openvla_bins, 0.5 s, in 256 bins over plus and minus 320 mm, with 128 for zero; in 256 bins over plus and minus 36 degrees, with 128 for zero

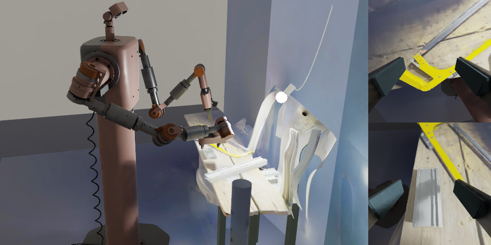R 134 120 2073, -12 44 89, 98 -7 17, 78. L 152 -34 2306, 22 92 33, -10 36 -93, 78. Camera 876, 0 -94 -34

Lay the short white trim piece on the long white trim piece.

128 131 131 128 128 128 255 128 128 128 128 128 128 253
